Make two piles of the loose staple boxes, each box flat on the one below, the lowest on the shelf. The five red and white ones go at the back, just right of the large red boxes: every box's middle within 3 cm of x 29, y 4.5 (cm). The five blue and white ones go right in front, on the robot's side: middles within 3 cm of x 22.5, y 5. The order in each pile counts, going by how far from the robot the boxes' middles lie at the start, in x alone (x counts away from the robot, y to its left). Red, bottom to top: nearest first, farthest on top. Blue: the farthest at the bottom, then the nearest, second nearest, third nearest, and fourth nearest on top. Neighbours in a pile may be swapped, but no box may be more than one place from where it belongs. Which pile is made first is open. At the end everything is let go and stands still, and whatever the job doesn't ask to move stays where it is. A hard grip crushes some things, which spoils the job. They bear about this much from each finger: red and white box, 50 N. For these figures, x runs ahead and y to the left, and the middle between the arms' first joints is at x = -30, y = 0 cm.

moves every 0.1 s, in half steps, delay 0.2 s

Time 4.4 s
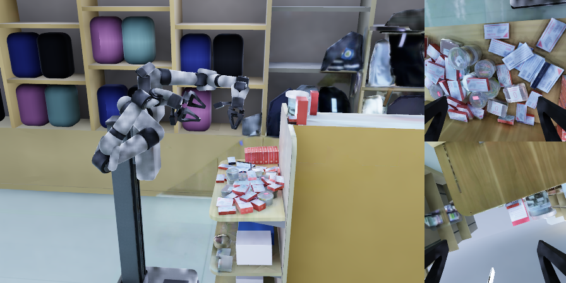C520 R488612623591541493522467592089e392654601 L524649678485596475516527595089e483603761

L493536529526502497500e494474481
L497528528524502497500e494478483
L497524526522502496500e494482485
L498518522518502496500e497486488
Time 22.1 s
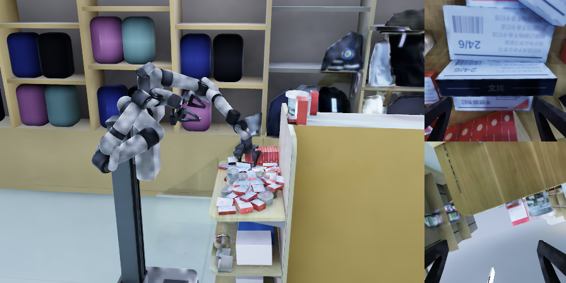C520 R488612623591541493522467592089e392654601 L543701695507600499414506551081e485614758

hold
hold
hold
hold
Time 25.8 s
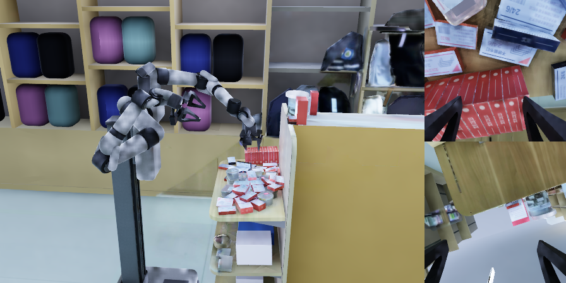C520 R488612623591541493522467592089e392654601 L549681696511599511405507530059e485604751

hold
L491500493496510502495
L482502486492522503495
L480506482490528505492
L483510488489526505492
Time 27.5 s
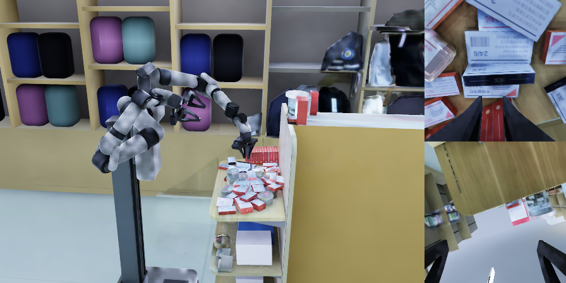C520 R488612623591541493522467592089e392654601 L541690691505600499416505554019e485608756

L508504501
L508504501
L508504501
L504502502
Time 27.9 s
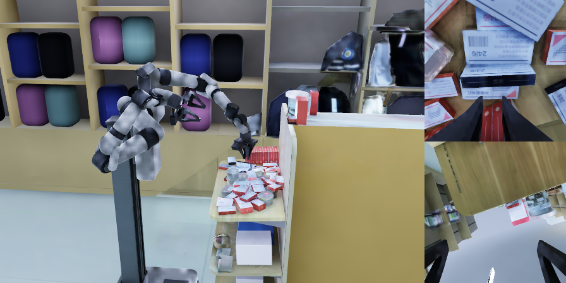C520 R488612623591541493522467592089e392654601 L541691691505600499416505554019e485609756

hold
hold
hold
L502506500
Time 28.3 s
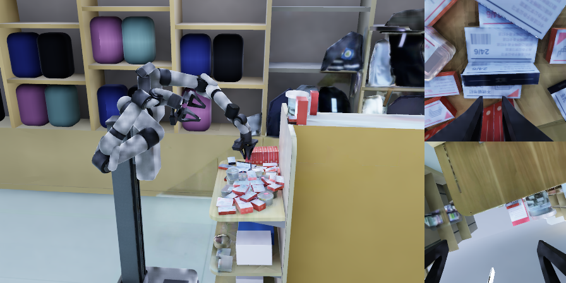C520 R488612623591541493522467592089e392654601 L542691691506600499416506554019e485609756

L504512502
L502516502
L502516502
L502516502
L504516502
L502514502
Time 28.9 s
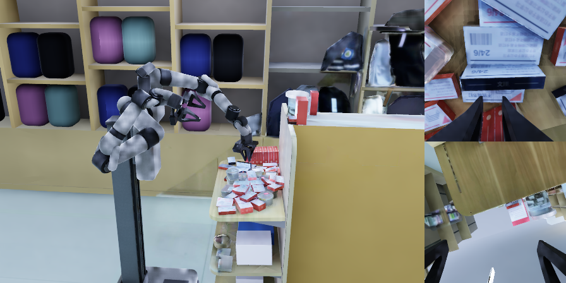C520 R488612623591541493522467592089e392654601 L543694691506600499416506554019e485611756

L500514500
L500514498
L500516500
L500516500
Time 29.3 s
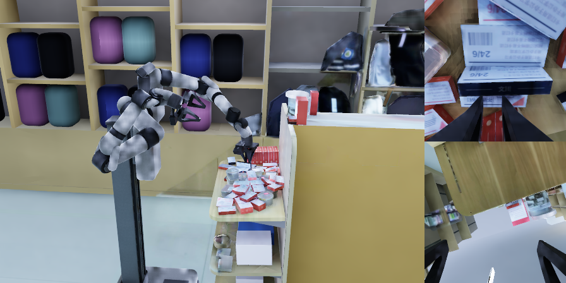C520 R488612623591541493522467592089e392654601 L543697691506600499416506553019e486612756

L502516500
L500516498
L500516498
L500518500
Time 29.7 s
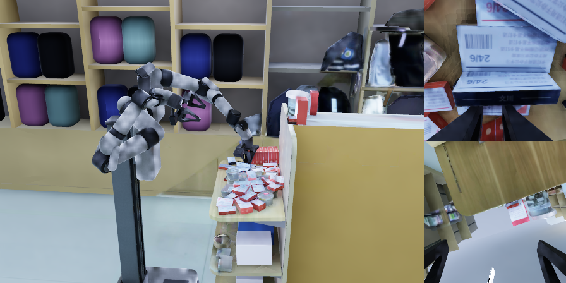C520 R488612623591541493522467592089e392654601 L544700692506600499416506553019e486614755

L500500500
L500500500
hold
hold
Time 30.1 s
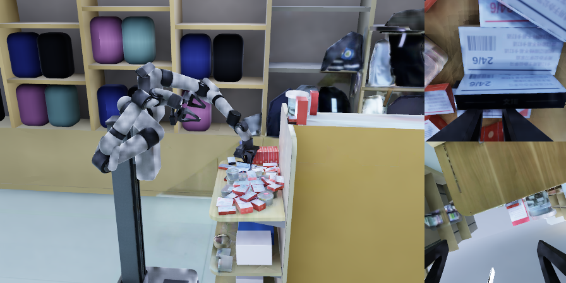C520 R488612623591541493522467592089e392654601 L544700691507600499416507554019e486614755

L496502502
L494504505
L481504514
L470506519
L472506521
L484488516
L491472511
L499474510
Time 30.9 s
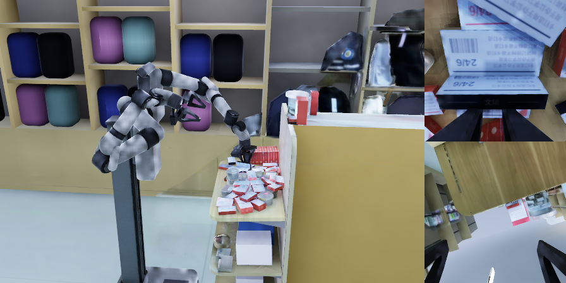C520 R488612623591541493522467592089e392654601 L540700693507600498416507554019e485613757

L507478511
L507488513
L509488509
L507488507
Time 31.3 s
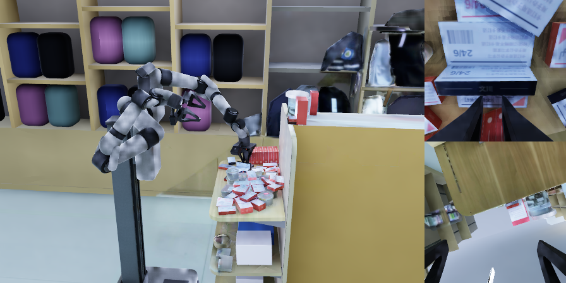C520 R488612623591541493522467592089e392654601 L540698694507600498417507555019e484611758

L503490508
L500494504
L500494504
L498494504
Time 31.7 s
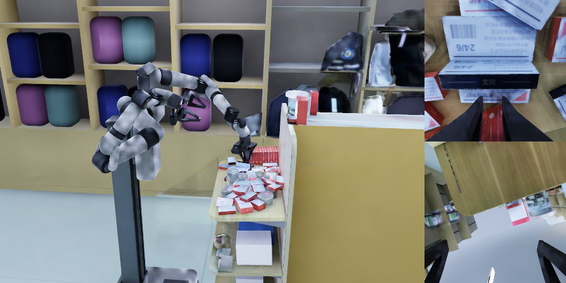C520 R488612623591541493522467592089e392654601 L541697695507600498416507555019e484611759

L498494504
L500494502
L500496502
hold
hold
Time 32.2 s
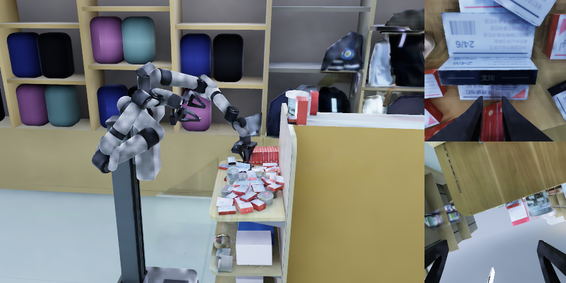C520 R488612623591541493522467592089e392654601 L542696695507600499416506554019e484611759

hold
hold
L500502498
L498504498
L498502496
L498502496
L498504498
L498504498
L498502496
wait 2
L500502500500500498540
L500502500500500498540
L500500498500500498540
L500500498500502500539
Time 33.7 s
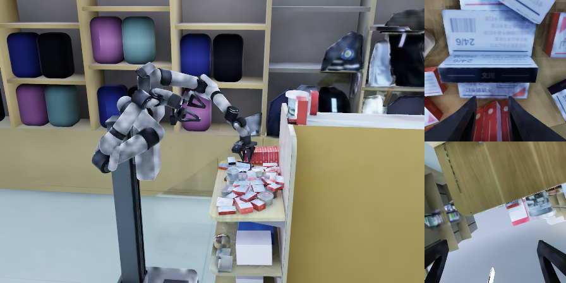C520 R488612623591541493522467592089e392654601 L542696696507600499416506554051e484610759

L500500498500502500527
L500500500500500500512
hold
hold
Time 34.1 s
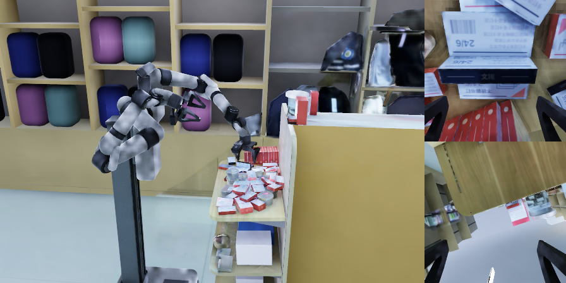C520 R488612623591541493522467592089e392654601 L541696695507600499416506554089e484611759

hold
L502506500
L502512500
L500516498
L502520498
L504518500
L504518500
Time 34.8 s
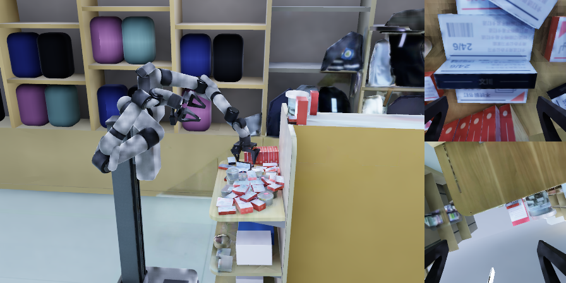C520 R488612623591541493522467592089e392654601 L541698695506600499416505554089e484612758

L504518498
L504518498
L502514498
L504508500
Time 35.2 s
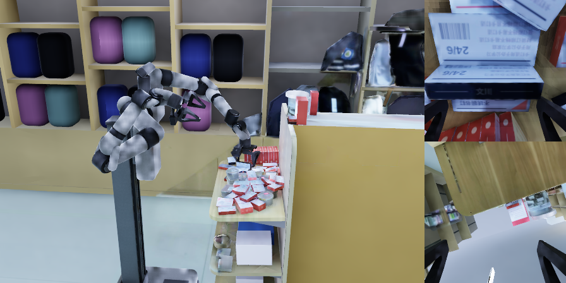C520 R488612623591541493522467592089e392654601 L541701695506600499416505553089e485613758

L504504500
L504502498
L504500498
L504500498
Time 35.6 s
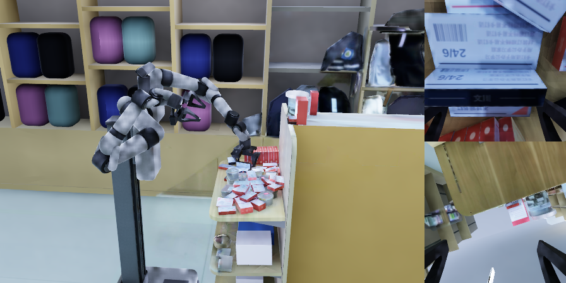C520 R488612623591541493522467592089e392654601 L541702695506600499416506553089e485614758

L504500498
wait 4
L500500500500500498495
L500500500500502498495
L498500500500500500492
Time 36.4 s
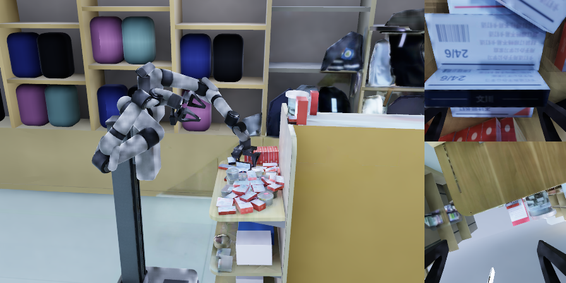C520 R488612623591541493522467592089e392654601 L542702695507600499416507554088e485614758

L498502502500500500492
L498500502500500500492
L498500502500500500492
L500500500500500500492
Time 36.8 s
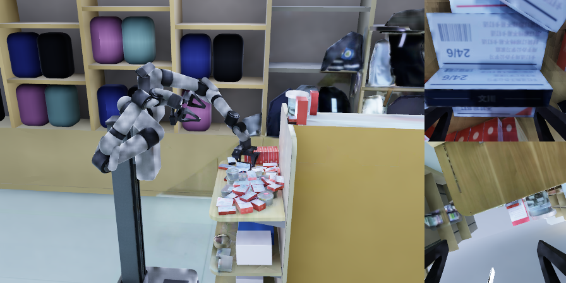C520 R488612623591541493522467592089e392654601 L542702695507600499416507554075e485614758

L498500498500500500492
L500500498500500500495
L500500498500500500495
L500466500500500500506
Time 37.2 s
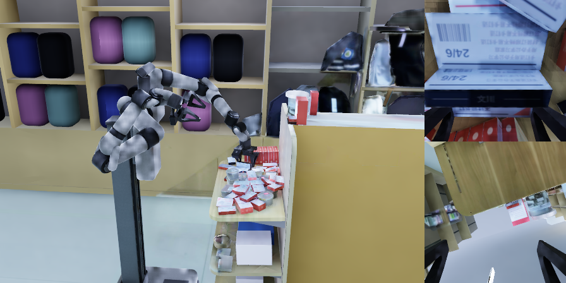C520 R488612623591541493522467592089e392654601 L542702695507600499416507554072e485613758

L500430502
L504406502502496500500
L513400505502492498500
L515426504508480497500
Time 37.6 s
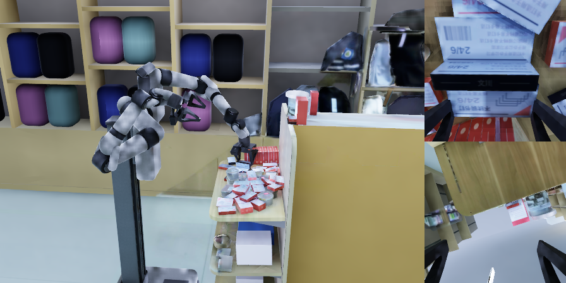C520 R488612623591541493522467592089e392654601 L541693695508600499416507554072e484609758

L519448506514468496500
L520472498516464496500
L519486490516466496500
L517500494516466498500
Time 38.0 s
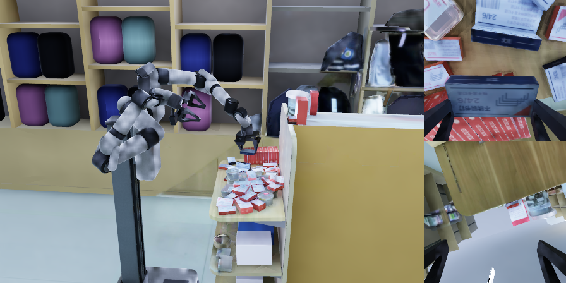C520 R488612623591541493522467592089e392654601 L546682696511599508407507537072e484604754

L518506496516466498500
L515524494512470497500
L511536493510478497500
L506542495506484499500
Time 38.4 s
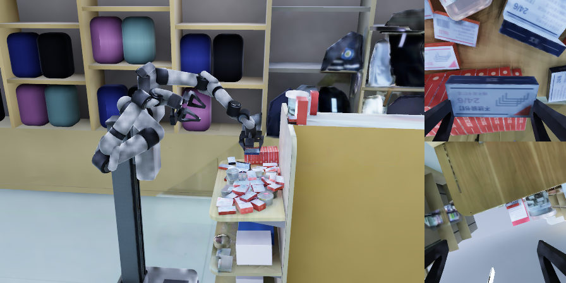C520 R488612623591541493522467592089e392654601 L550683696511597520401508514072e487605744

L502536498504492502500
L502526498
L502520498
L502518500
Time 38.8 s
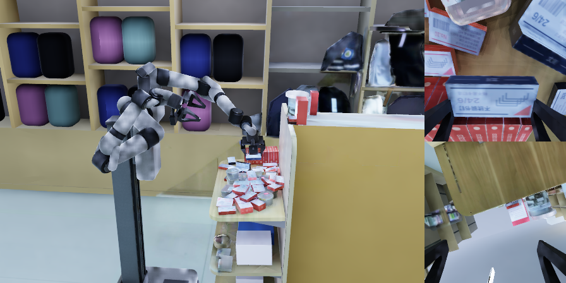C520 R488612623591541493522467592089e392654601 L550690696508597523401507508072e489610738

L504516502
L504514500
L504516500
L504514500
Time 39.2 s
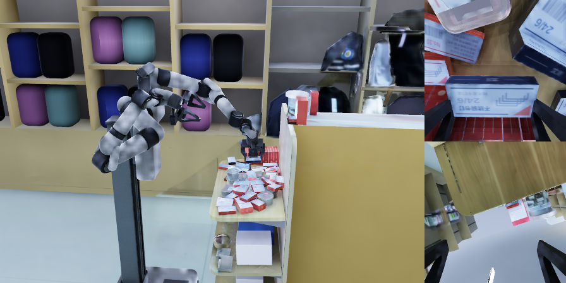C520 R488612623591541493522467592089e392654601 L550693696508597524401506508072e489612738

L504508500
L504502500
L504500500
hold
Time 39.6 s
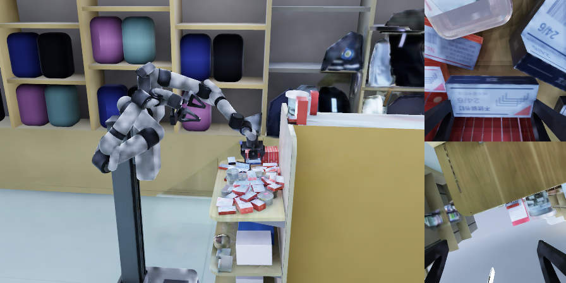C520 R488612623591541493522467592089e392654601 L550695696508597524400506508072e489613737

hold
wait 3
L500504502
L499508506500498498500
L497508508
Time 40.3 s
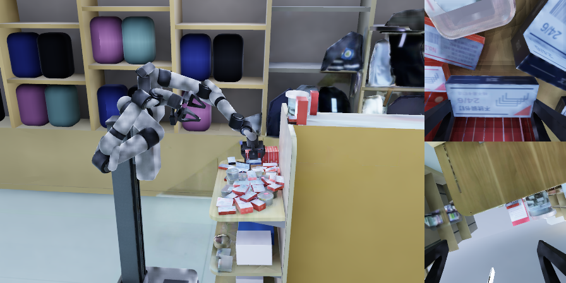C520 R488612623591541493522467592089e392654601 L550695696509597524401507508072e489614737

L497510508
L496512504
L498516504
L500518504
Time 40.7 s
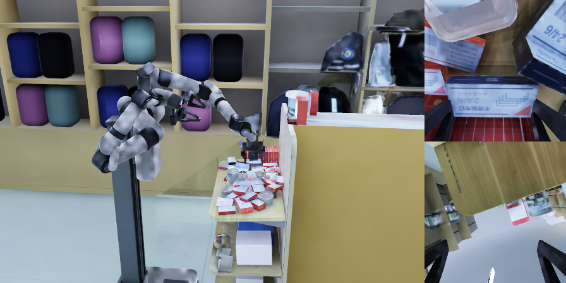C520 R488612623591541493522467592089e392654601 L550697696509597523401508507072e489615737

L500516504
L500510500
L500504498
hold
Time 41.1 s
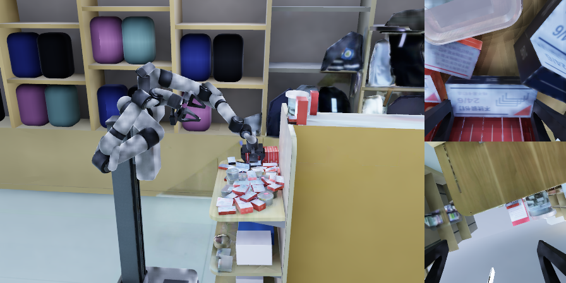C520 R488612623591541493522467592089e392654601 L551700697509597524401508507072e490616738

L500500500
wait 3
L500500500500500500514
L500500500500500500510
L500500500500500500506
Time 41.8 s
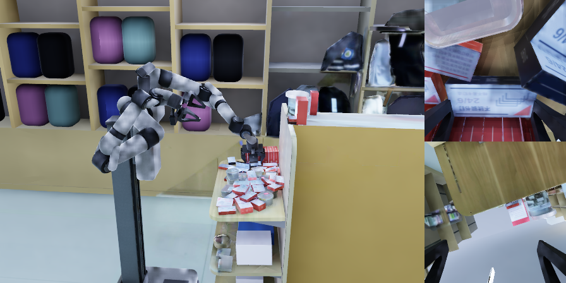C520 R488612623591541493522467592089e392654601 L551700697509597524401508507075e490616737

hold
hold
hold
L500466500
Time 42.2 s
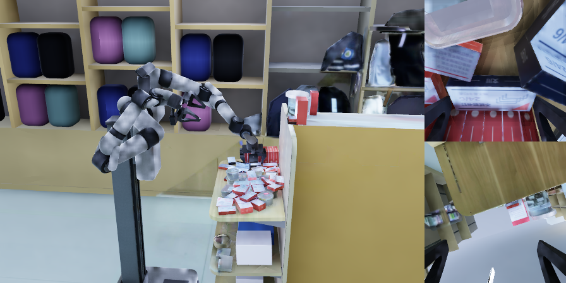C520 R488612623591541493522467592089e392654601 L551700697509597524401508507082e489615738

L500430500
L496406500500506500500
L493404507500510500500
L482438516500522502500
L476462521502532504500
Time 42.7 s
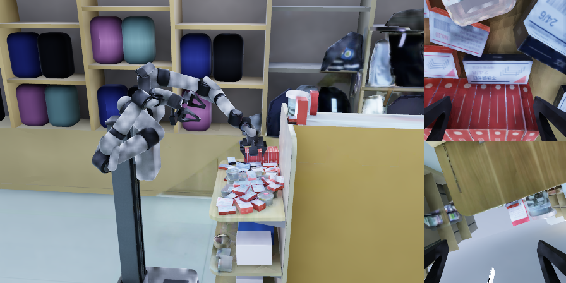C520 R488612623591541493522467592089e392654601 L551686696512596524401509512082e488608740

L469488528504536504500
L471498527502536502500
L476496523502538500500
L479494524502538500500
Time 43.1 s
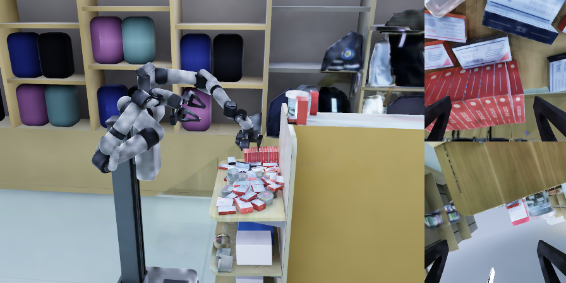C520 R488612623591541493522467592089e392654601 L545682699515597521407506537082e484600749

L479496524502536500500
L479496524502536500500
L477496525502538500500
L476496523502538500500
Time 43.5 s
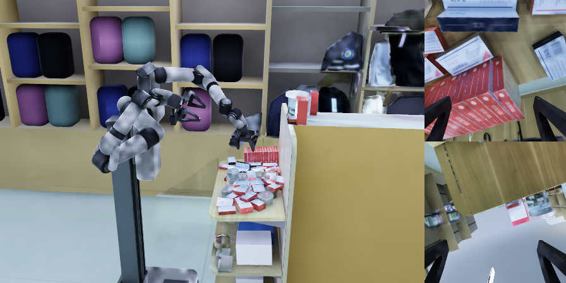C520 R488612623591541493522467592089e392654601 L540683702520596518421505561082e479597757

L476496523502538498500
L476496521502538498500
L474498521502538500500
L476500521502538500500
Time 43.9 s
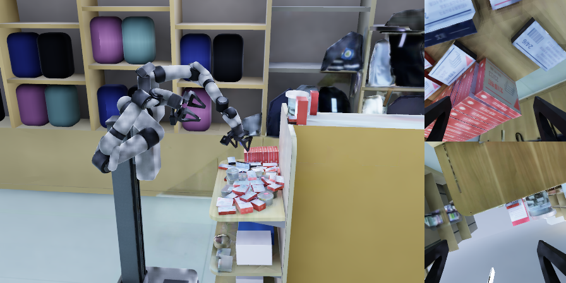C520 R488612623591541493522467592089e392654601 L535683706524596513441504581082e474593764

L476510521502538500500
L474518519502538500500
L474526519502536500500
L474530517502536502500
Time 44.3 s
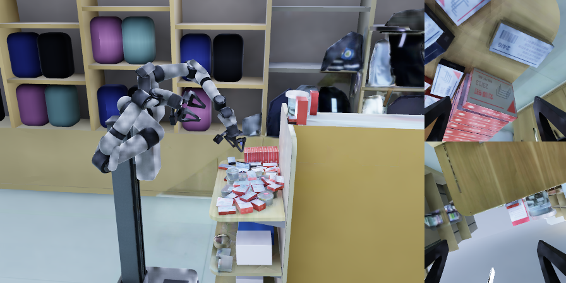C520 R488612623591541493522467592089e392654601 L531686709527596508466502594082e470592768

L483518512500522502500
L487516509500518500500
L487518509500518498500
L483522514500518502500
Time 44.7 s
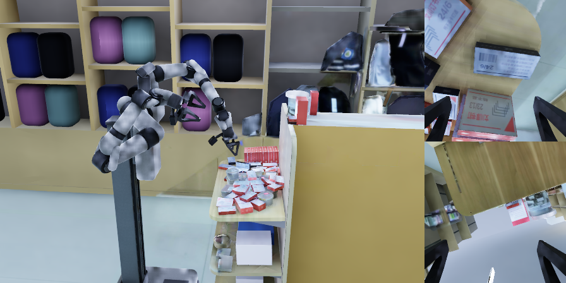C520 R488612623591541493522467592089e392654601 L527690711528596503485501599082e469592770

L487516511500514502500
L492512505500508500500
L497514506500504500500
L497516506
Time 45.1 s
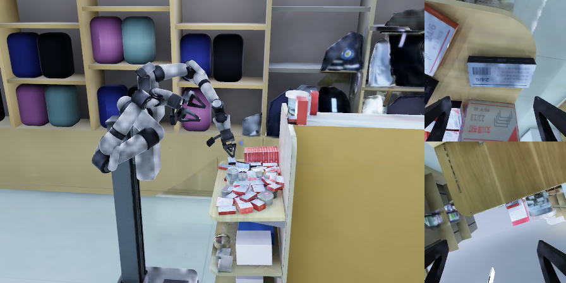C520 R488612623591541493522467592089e392654601 L525693712528596500496501600082e468592771

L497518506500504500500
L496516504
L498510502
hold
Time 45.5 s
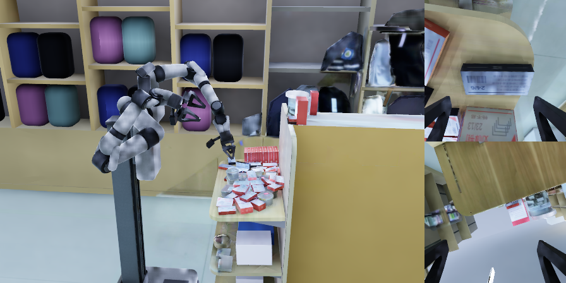C520 R488612623591541493522467592089e392654601 L524696713528596500498501600082e469593771

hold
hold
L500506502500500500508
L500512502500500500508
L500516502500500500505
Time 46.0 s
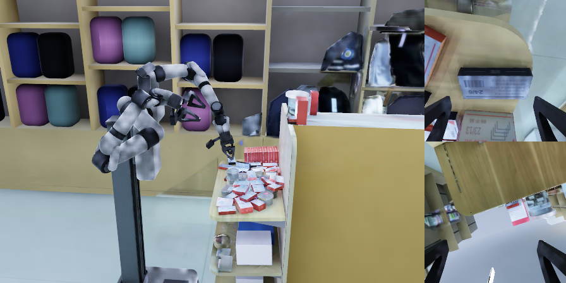C520 R488612623591541493522467592089e392654601 L524697714528596500498501600084e469594771

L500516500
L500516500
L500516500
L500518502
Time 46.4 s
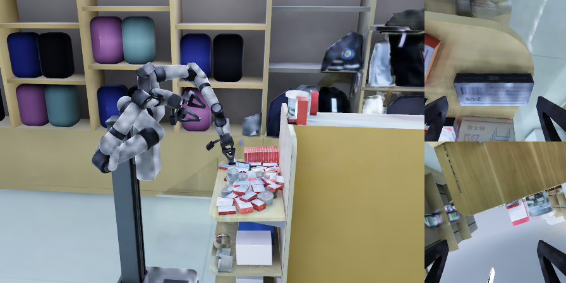C520 R488612623591541493522467592089e392654601 L524700714528596500498501600089e470596771

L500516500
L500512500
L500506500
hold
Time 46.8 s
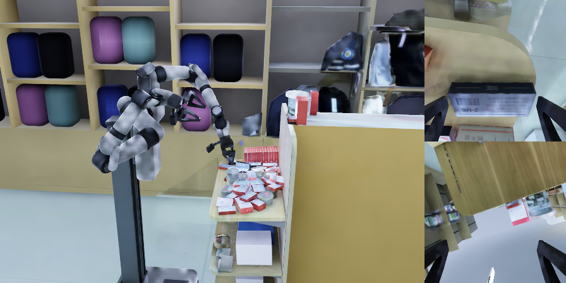C520 R488612623591541493522467592089e392654601 L524703714528596500498501600089e471597770

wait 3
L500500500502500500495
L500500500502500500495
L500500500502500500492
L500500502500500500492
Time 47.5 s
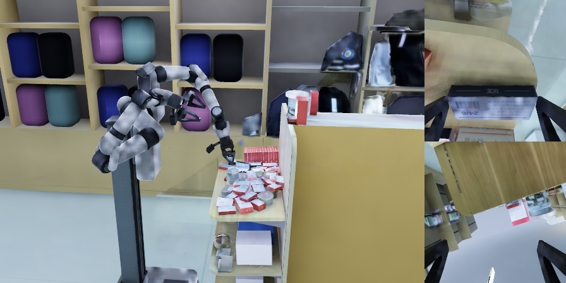C520 R488612623591541493522467592089e392654601 L524703714528596500499501600084e471597770

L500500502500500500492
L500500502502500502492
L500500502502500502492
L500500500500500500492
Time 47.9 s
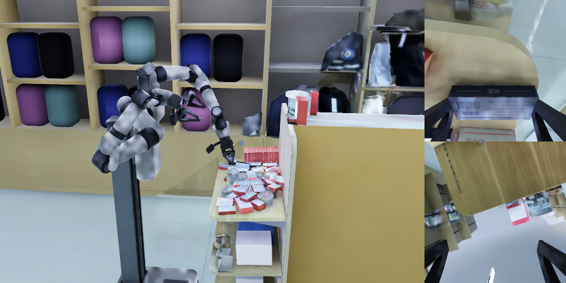C520 R488612623591541493522467592089e392654601 L524703714528596500498501600073e472597770

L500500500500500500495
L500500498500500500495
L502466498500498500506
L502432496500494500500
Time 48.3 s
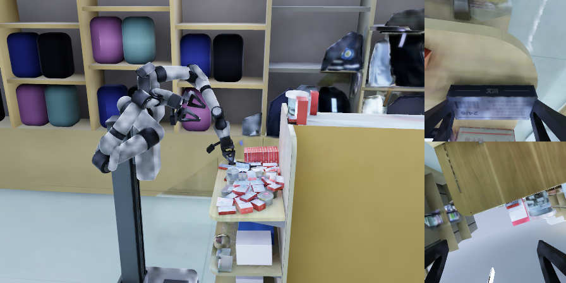C520 R488612623591541493522467592089e392654601 L525703714528596500499501600072e471596770

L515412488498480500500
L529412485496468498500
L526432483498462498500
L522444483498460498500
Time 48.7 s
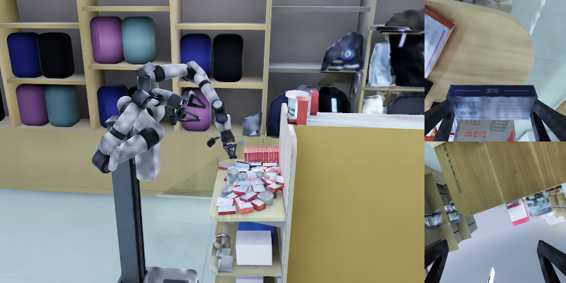C520 R488612623591541493522467592089e392654601 L527690712526596502486502599072e469592770

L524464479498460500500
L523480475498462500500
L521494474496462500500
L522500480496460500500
